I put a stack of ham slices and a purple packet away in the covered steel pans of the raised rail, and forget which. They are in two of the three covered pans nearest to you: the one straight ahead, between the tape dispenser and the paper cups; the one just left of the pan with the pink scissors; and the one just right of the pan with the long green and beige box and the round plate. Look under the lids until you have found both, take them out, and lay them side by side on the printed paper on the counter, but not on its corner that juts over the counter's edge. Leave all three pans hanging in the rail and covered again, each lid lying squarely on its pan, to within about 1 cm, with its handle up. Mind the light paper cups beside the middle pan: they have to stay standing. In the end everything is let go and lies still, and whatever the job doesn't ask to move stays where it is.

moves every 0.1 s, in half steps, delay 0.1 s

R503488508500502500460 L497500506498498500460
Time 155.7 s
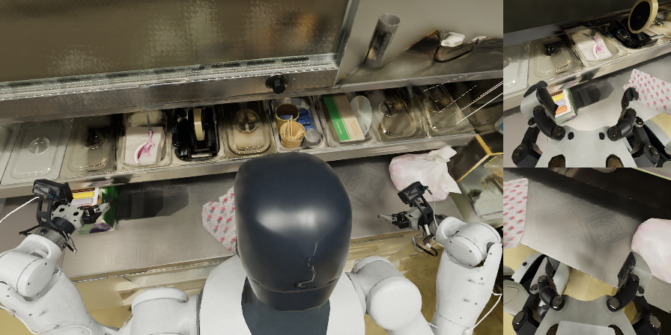C558 R613721351458559569585499552121e619720240 L395678341523529593596506474120e409723244

R506476517500506500460 L494502511496496499460
R513448536500512500460e551454513 L488502525494494501460e471464476
R517426553500518500460e569440528 L483502536490492501460e458448470
R523410566496522497460 L475514551482488501460
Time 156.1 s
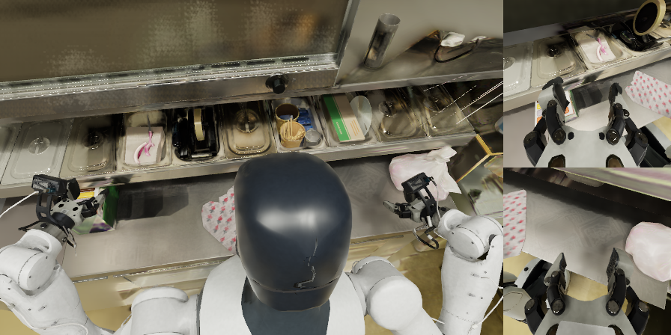C558 R615713357463559572589500546070e626715243 L393678345520531593597505477070e405718243

R525394578498526500463 L469512562480484499462
R521400596498522498478 L466508572478484499478e437414517
R521412610498520498491 L462508580476482501491e432392521
R517436624496518497500e545424622 L458514581473480502500
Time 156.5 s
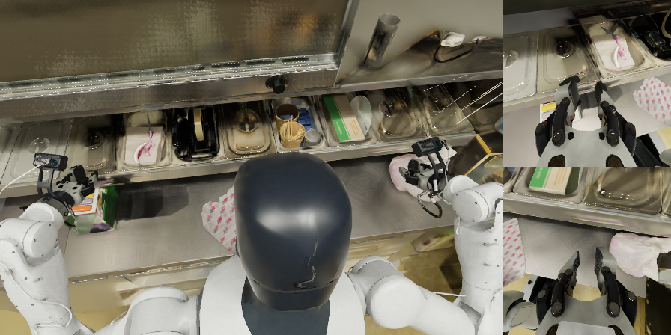C558 R621694374476561576596502529027e640700260 L387679359509544589599502489026e394703244

R513458633494514497500e530420617 L458512581473480502500
R509478639494510499500 L459508575475480503500
R508494641494510497500 L460508567477482503500
R509508622492508497500 L464510552481484503500
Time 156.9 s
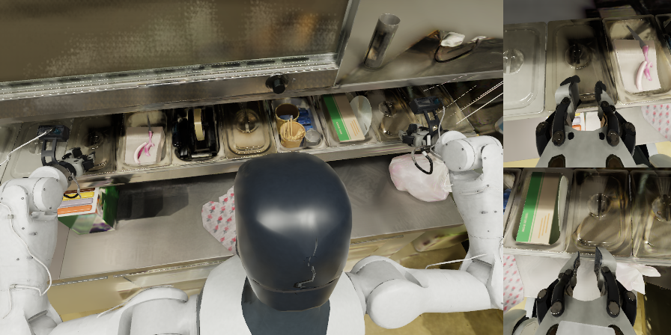C558 R624686402484563576598501519026e646683282 L380681376498559581600500502026e384676251

R507512606492506499500 L464510539483486506500
R508508574494504499500 L476512525488492502500
R506508545 L484510516492494503500
R503506521 L493506507
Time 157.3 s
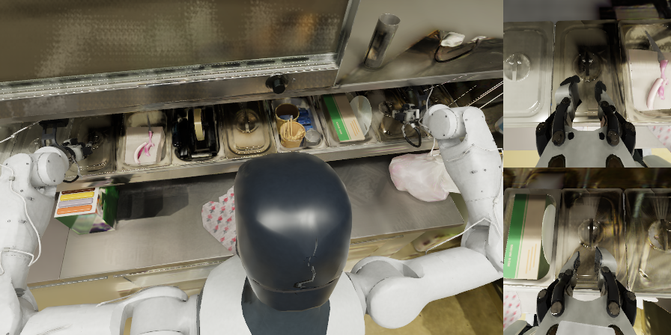C558 R625687421488566574599501515026e644668295 L375682383491566575600502510026e386652257

R501504506
hold
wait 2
R500506514 L498502514
R500510528 L496506528
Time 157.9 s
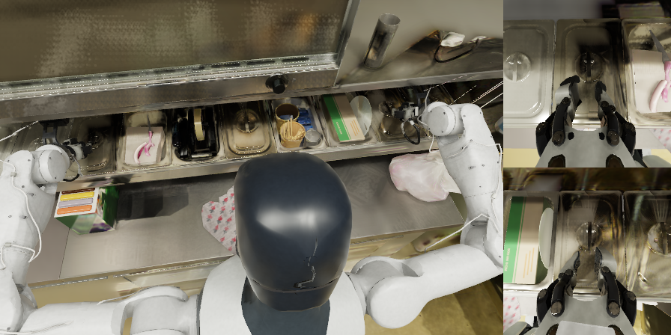C558 R626688423488566574599501515026e643666298 L374682384490567574599502511026e387649260

R498518554 L492516553
R498526574 L490524573
R499534563 L491534561
R502538545 L492538543
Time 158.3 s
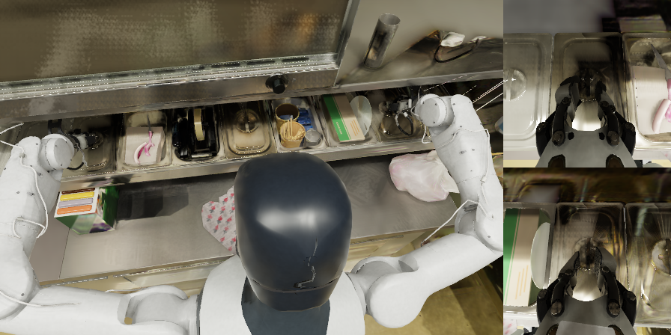C558 R625691434487566574599501516026e639662305 L373685396491566575599502511026e390642270

R502536527 L494536525
R500532516 L498532516
R499520506498502500474 L499520506500500500474
R500508502498502500474 L500510500500500500474
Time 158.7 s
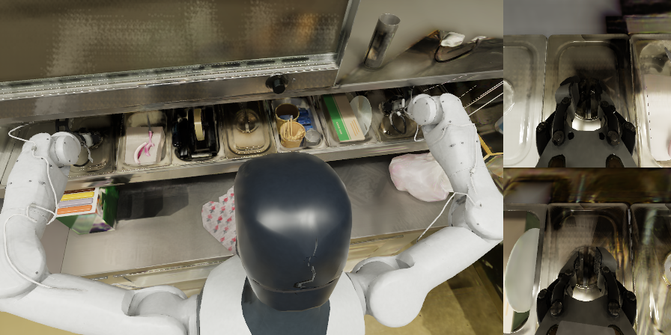C558 R625697440488566574599501515020e637661310 L372691401490566574599503511019e392642276

R500502500500500500487 L500502500500500500486
R500502500500500500492 L500502498500500500491
R500502500500500500492 L500502498498500500491
R500502500500500500492 L500502498498500500491
R501488496 L501490496
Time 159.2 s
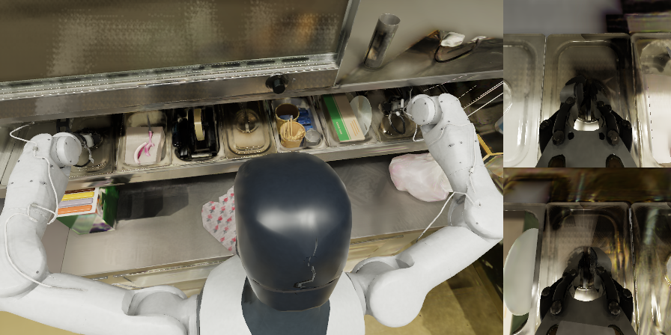C558 R625697440488566574599501515009e637661310 L372691401490566574599503511009e392642276

R503474494 L501476494
R519466480 L487468478
R536460471 L473464462
R566464459 L447468444
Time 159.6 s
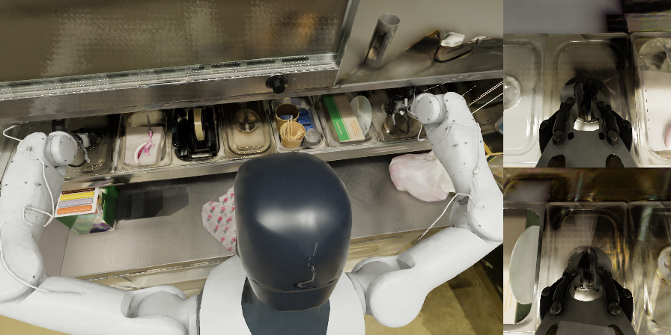C558 R627695437488567573599501515009e638661309 L370688398490568573599503511009e391642274

R583464453 L433468434
R618476468502506500492 L398478439
R639486485504508501492 L374488450
R634496497502508500492 L370498461
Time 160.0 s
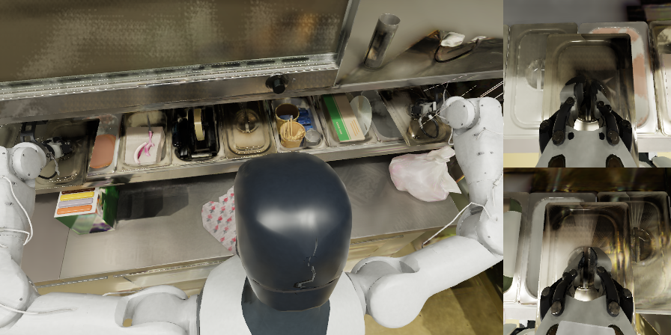C558 R646690429489567573599501515009e640663304 L354684385491567573600503509009e388646266

R619502505502508502492 L383506469
R578500507502506500492 L420502483
R552502503500506500492 L447500490
R520498503 L478498499
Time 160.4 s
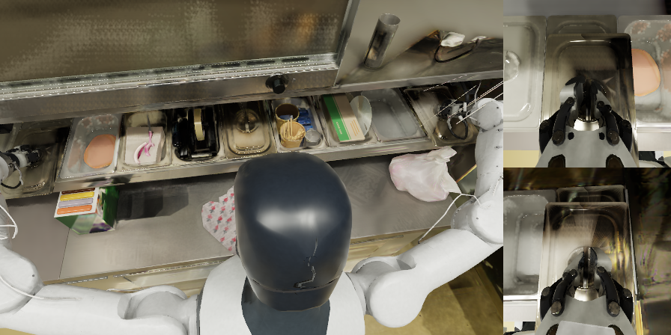C558 R667691429492567574599501510009e638661308 L334685380491567573599502511009e388647271

R508496501 L492496501
R500496502 L502494502
R500496502 L501492504
R498494502 L501492504
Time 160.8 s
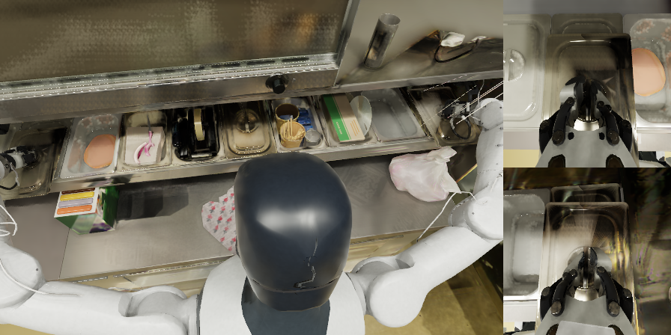C558 R669692429492567574600501510009e637661310 L332686379490567573599503511009e388648272

R498494502 L502492502
R498494502 L502496502
R498496502
R498496502
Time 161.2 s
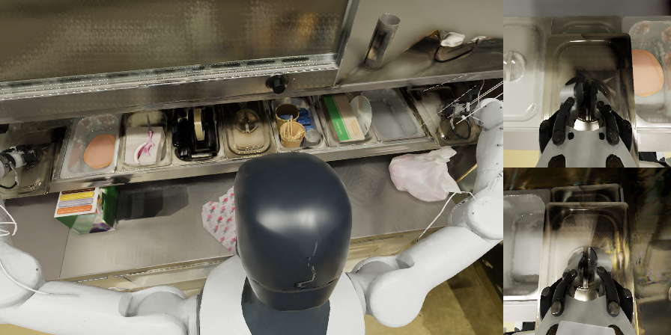C558 R669691429492567574600501510009e637661310 L332685380490567574599503511009e388647272

hold
hold
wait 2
R486498500 L500506500
R474498498 L500514500
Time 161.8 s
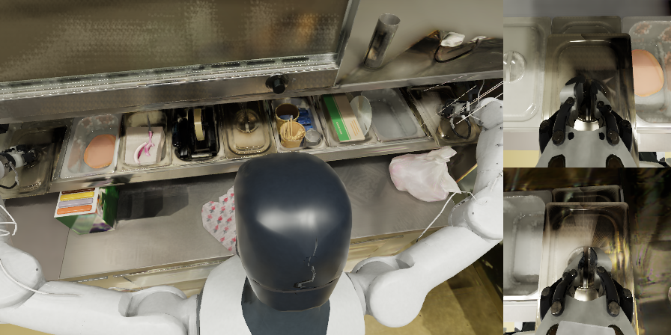C558 R668691430492567574600501510009e637661310 L332685380490567574599503511009e388648272

R440496494 L500512498500500500516
R414494492 L498508498500500500516
R381490495 L497490495500498500513
R369490498 L497478492
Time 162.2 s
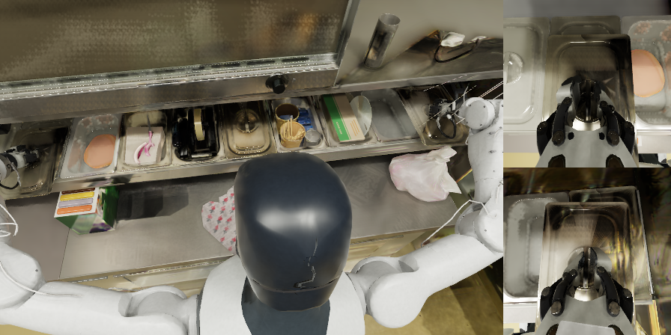C558 R655690429493567574600502508009e640663304 L333686380490566574599503510022e388648272

R380498509500494498492 L509470495
R398506522500492498492 L520470499
R420518535498494500492 L555482512500500498540
R434528541498494500492 L580494521500500498540
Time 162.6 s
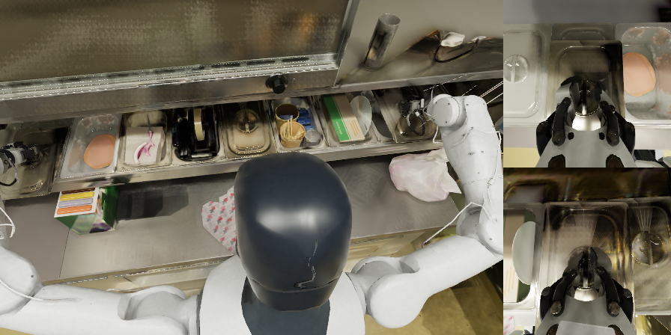C558 R632689432490566575599502511009e640663304 L336680380489566574599503512030e388646270

R463534531 L613498532498504500540
R485538518 L628498536498504500540
R501536510 L621504543498504500532
R501532506 L602510547500502500517
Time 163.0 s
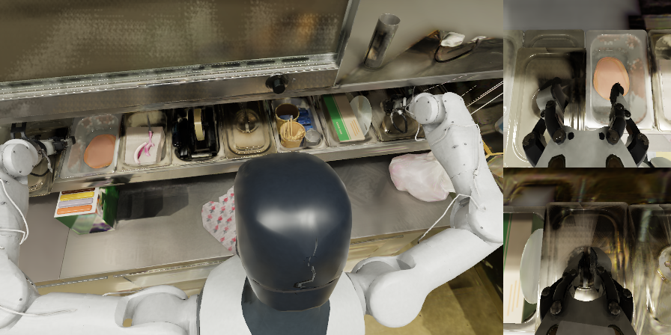C558 R624694438489566574599502514009e637661309 L357679387490567574599503511088e388645266

R504518503498500500514 L569528556500500502505
R504506501498500500510 L544544563499502504500
R505492495498500498506 L516568569489500505500
R506484487 L504582571481498503500
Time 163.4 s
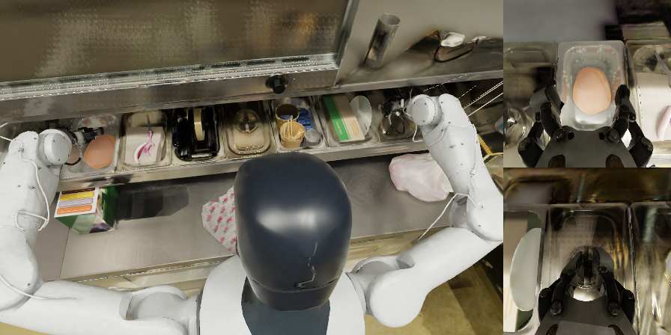C558 R624696439489566574599501514018e637661309 L371684400490566574599504510098e392642275

R507470467500500500507 L496592554467498501500
R511464449500500500507 L491596533458498498500
R513462435500500500505 L487570518466498499500
R512466427 L488550510478496499500
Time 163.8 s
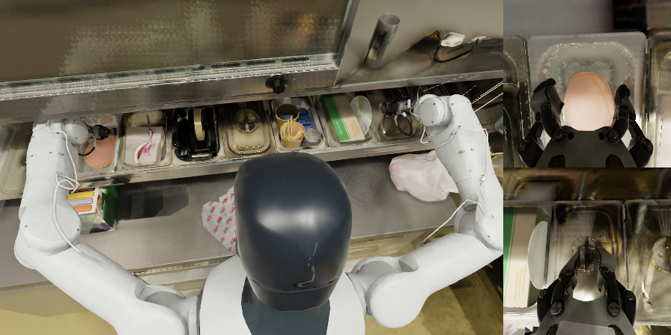C558 R626690431489567574599501514024e640663304 L371700410490581558599505509098e401643297

R510478445 L492524503490496501500
R505486464 L496510499
R505496482 L496502497
R505500495 L496502497
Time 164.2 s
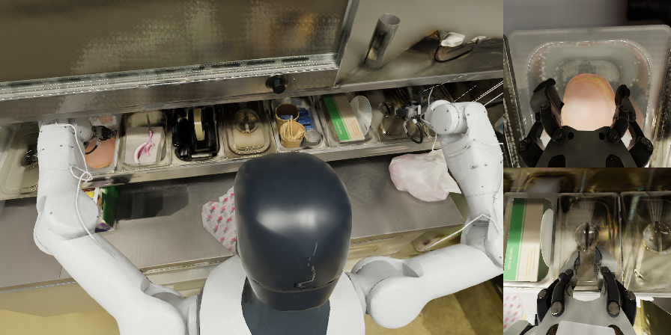C558 R627685421489566574599501514025e643666297 L371704411490584553599506510098e405647304

R504506499 L496502497
R504506499 L498504498
R504506499
R504506499
R502506498
R502504498
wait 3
R496500487 L500500500498500500520
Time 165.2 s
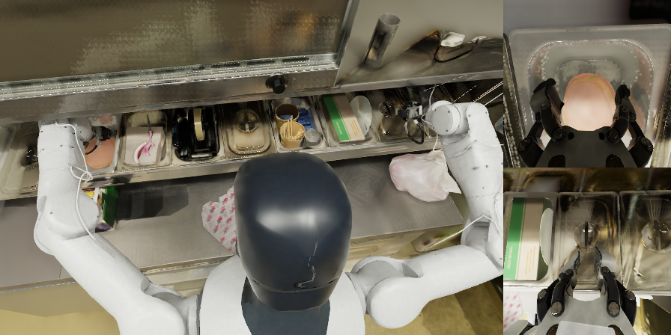C558 R627685421489567574599501514025e644667296 L370705411489585552599506510098e405647304

R492498473500498500500 L500500500500500500520
R482490439502494500500 L500504500502502498513
R474484411504492501500 L500510498
R460482397504490503500 L498514498
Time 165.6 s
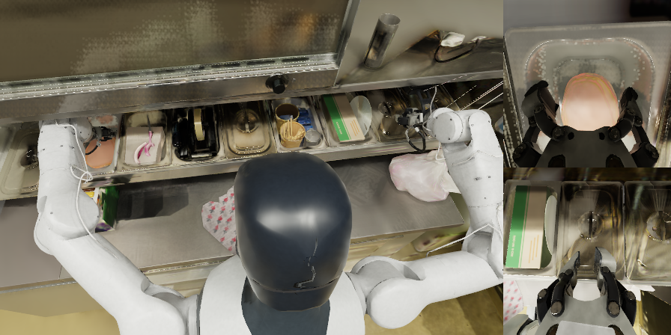C558 R625686411488568573599501516025e645672291 L370705411490585552599506510118e405647304

R449482392504490503500 L500518498
R420484406504490501500 L498510498498498500460
R396486419504492501500 L498504498498498500460
R375490440502490498500 L500500500500500500460
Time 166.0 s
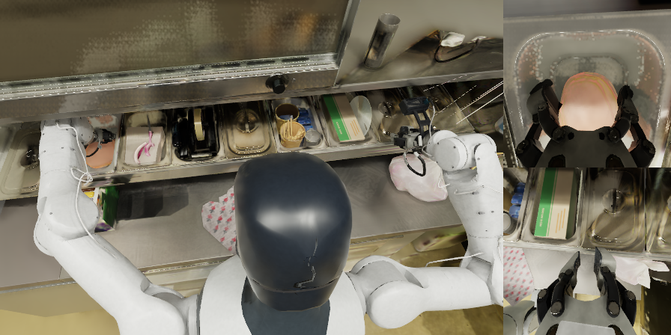C558 R612684391482567572598502522025e647682282 L370708410490585552599505510097e404648304

R365494457502492498500 L500500502500500500460
R357496470502492498500 L500500500500500500460
R354500473500492498500 L498500500500500500460
R356502478501492496500 L500500500500500500460
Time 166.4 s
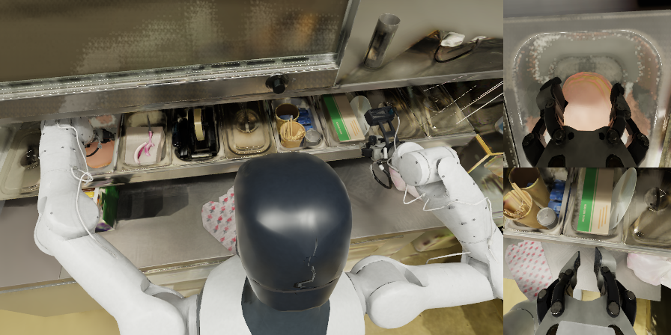C558 R584683383479566572597503525025e646677287 L370708411490585552599506510082e404648304

R356504478501492496500
R358506476499492496500
R358504476499492496500e442374569
R356504478501492496500e417340543
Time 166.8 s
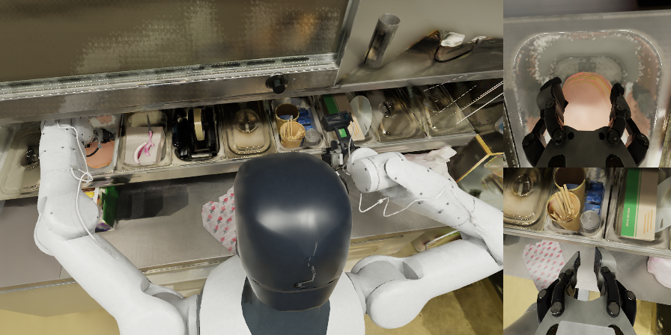C558 R555683378476567571596503529025e639656299 L370708411490585552599506510082e404648304

R363500481503494494500
R366496491e365340515
R361498498e347370525
R374502522503502496500
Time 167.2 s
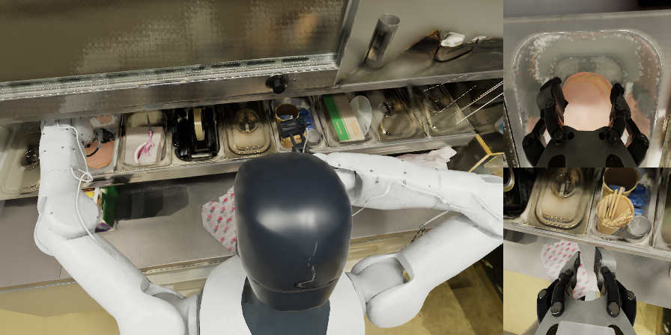C558 R526684375474567569595503532025e619628306 L370708411490585552599506510082e404648304

R391506541501504496500
R419512573500514498500e379476539
R438512596502518500500e384486532
R459512607500520500500
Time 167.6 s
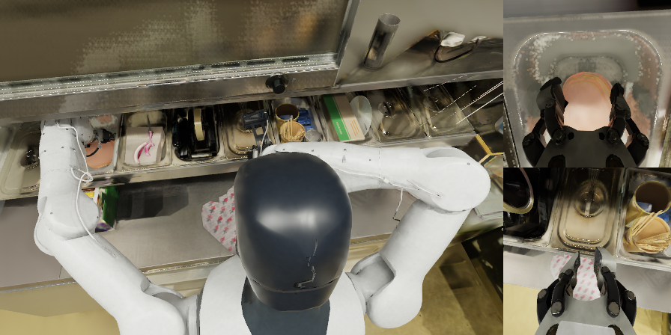C558 R506685386479567572596501527025e592618315 L370708411490585552599506510082e404648304

R467514602500520500500
R477512574500514500500
R488510545500508500500e445492492
R495502522e464486483
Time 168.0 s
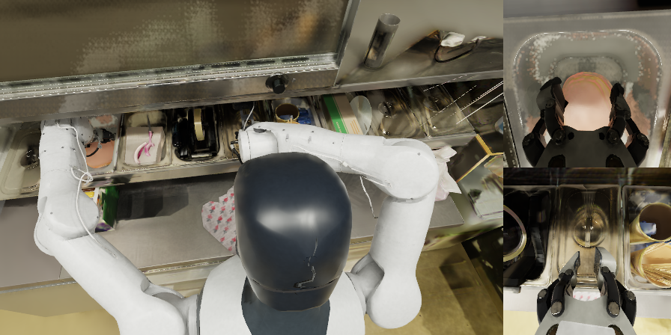C558 R500688403487567573599502516025e577619320 L370708411490585552599506510082e404648304

R503492510
R499494504
hold
hold
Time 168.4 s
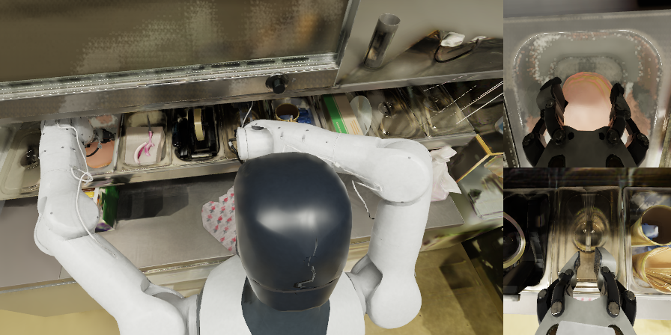C558 R500688405488567573599502515025e573618319 L370708411490585552599506510082e404647303

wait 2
R500502514 L500488498
R498506528 L500476498504500501490
R496518556e459508504 L501454494516500502490
R493526576e446518513 L502440488526502502490
R501530567 L508420473538504501490
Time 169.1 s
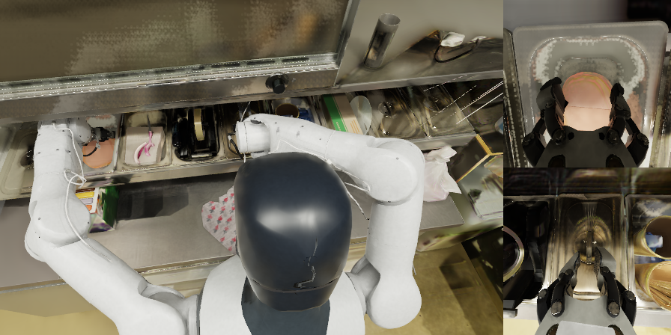C558 R499690413487566574599502515025e569619320 L370702410489581558599506511082e401645297

R499534546 L509408463546502501490
R496538526 L519404436533502497490
R498534516 L524406417519504495490
R499522508500500500475e480502497 L524422400507504497490
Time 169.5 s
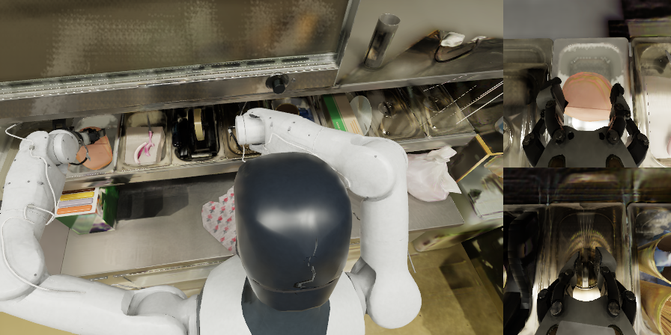C558 R499695422488566574599502514025e564623324 L371686399488565575599504512082e390645273

R500512502498500500475e481496489 L524444386498502498490
R503490494500502498487 L527468379497502495490
R503476492500502498492 L526482374497502495490
R502464470500500500492 L534492386497504495490
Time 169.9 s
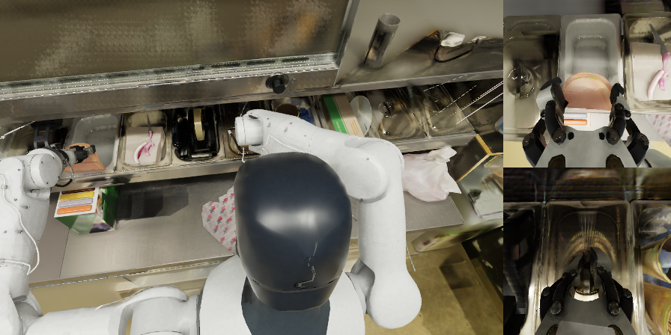C558 R499696422489567574599501514009e562622322 L373679373489569571599504512082e384661254

R503460450500500500491 L541488397499504496490
R507454420 L558494421496508497490
R512448401 L573502442492510499490e507508467
R512452387502492502491e539442409 L598514461488514500490e499468465
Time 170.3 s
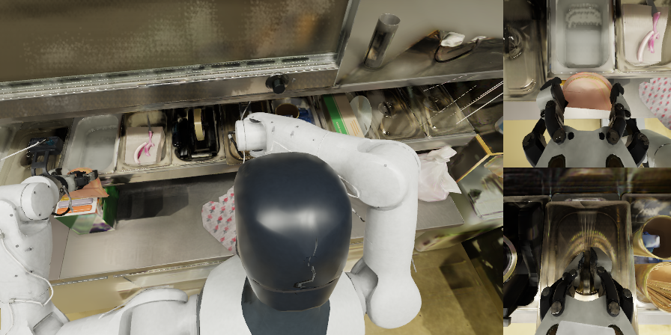C558 R501689409490567573599501513009e566616314 L383679354493573568600502508082e385684250

R513462383502486502491e542446401 L617524476483516504490
R529472383504480499491 L627536488482516501490
R537478384504474501491 L630538494486514502490
R554480390502468500491 L629548500488512502490
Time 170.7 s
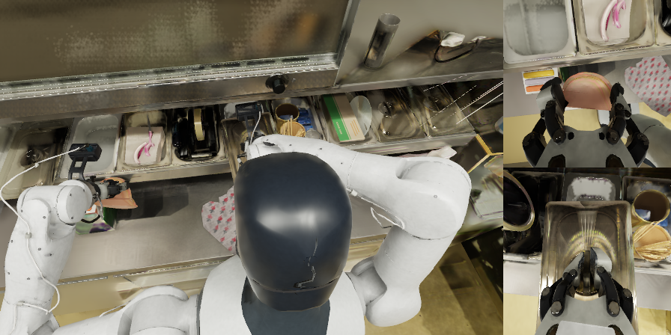C558 R504683386481567572597501524009e579607297 L407684349500580560600501498082e385676248

R567476398500466500492 L629552502488510502490
R588476422500470500491 L627556502487508504490
R601478440502472502491 L625556502487508504490
R616482466501480504491 L623558499487506504490
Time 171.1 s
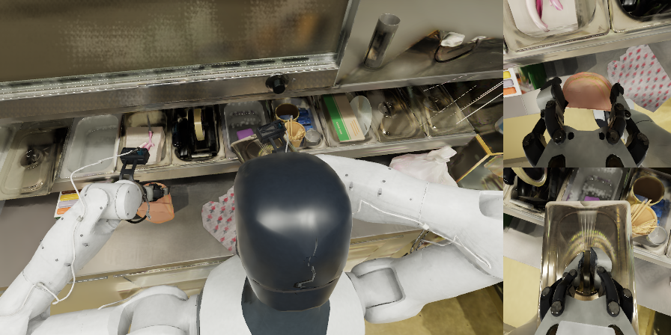C558 R519679367466567565589500546009e605610281 L434694350504584554600500493082e385661255

R621484485499486504491 L622558497489506507490
R621486499499490504491 L624556493491506507490
R619484505501490504491e604622466 L626554492491506505490
R610486506501492504491e586624478 L629552490491506505490
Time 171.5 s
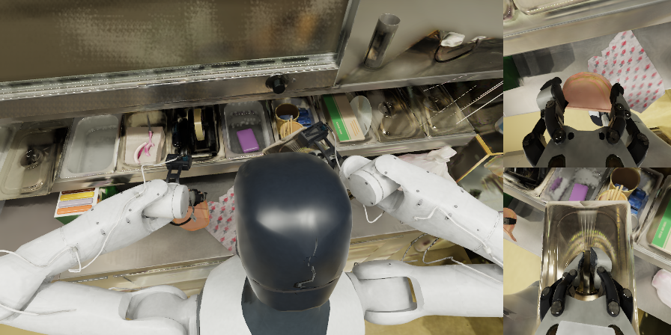C558 R543677364458568561583500556009e630628270 L460705350503588548600501492082e393639274

R600484506501492504491 L631552486493504505490
R570484506501494504491 L626548492495502507490e655404603
R546486506 L633548491495502507490e661438602
R520492503 L626544492497504508490
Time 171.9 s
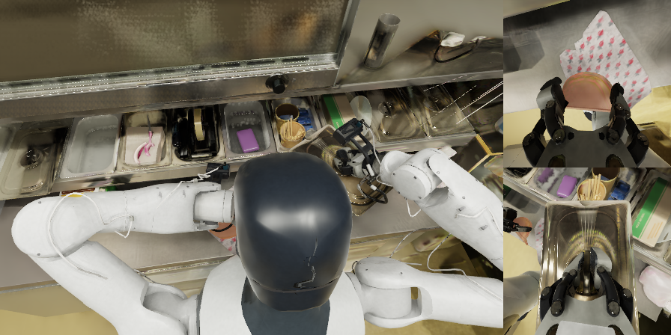C558 R561676365455567558579501561009e641646265 L486715347502591542600502491082e416624296

R506494501 L619544491497504506490
L585548496e615494543
L556552502e598488518
L522558519506500501490
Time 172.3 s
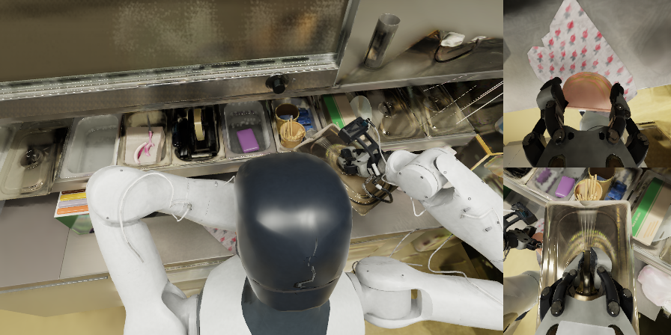C558 R563675365454567559580501560009e642648264 L507725345500592540599504489082e441622310

L508564527508500501490
L502562541504500501490e556514516
L504554555504500501490e559508510
L497548562510500501490
